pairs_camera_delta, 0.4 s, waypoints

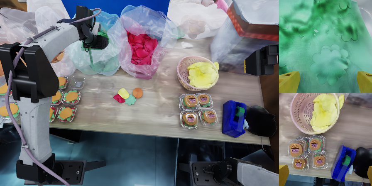R 348 -71 333, 0 2 100, 100 -2 1, 94. L -233 -272 695, 3 -13 99, 100 6 -2, 69. Camera 569, 1 -46 -89

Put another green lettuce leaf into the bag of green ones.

R: position x=+0 y=+0 z=+0 | L: position x=+12 y=+6 z=-104 rotation rx=-0.3 ry=+0.1 rz=+0.1 grip=+1
